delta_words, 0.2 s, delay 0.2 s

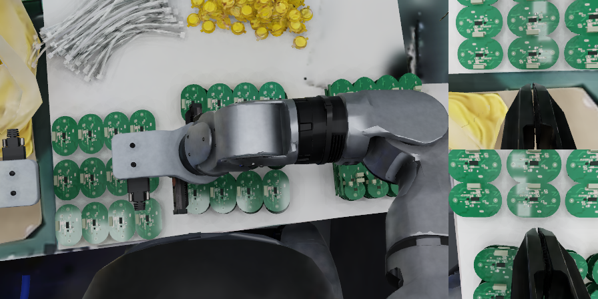R -70 684 80, -42 91 -4, -8 0 100, 0. L -233 682 63, 41 90 14, 7 12 -99, 0. Camera 726, 0 99 15, 100 0 0

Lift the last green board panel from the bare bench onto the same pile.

R left 2 down 17 near 2 tipaway 0 L right 3 down 18 away 2 tipaway 0
